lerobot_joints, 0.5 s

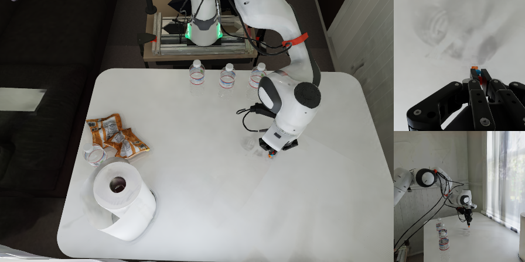R joints 12 38 10 -95 -11 134 28, 651 239 68, 3 0 -100, 0 100 0, 11. Camera 1000 -37 924, -45 0 -89, 1 100 0
{"j1.pos": 11.6, "j2.pos": 38.4, "j3.pos": 9.9, "j4.pos": -94.5, "j5.pos": -10.8, "j6.pos": 134.1, "j7.pos": 28.1, "grip.pos": 12}

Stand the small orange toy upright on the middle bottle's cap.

{"j1.pos": 6.4, "j2.pos": 4.0, "j3.pos": 12.0, "j4.pos": -127.3, "j5.pos": -3.0, "j6.pos": 131.9, "j7.pos": 21.6, "grip.pos": 0}
